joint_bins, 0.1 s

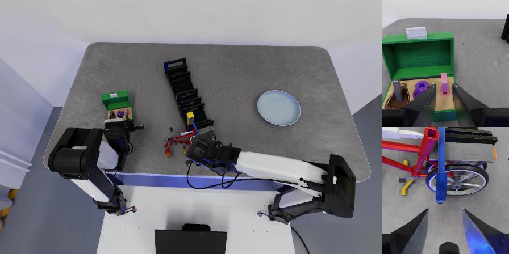R joints 69 86 58 -39 28 39, 203 -24 110, 55 15 -82, 35 -93 7, 34. L joints -1 97 11 72 -11 -1, 357 323 77, 95 17 -27, 17 -99 -3, 18. Camera -87 15 852, 46 2 -89, 3 -100 -1

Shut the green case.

128 128 128 128 128 128 106 129 127 128 126 129 128 54
